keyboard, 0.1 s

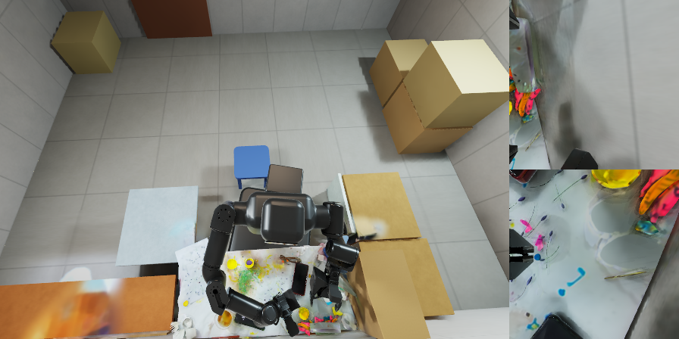R 128 1440 -84, 0 100 -2, -89 -1 -45, 1. L 320 1285 -99, -15 57 -81, -98 0 19, 105. Camera 1494, 0 90 44, 100 0 0

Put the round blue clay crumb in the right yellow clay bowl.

R> d5 f6 q2 x1
